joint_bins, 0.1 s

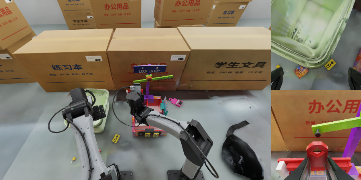R joints 45 101 74 13 44 11, 439 76 269, 98 1 -18, 1 -100 -1, 26. L joints 24 73 88 -78 1 2, 248 311 273, 41 17 -89, 38 -92 0, 97. Camera -71 69 822, 68 1 -73, -1 -100 -2

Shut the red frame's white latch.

126 130 130 128 126 127 36 128 128 128 128 128 128 254
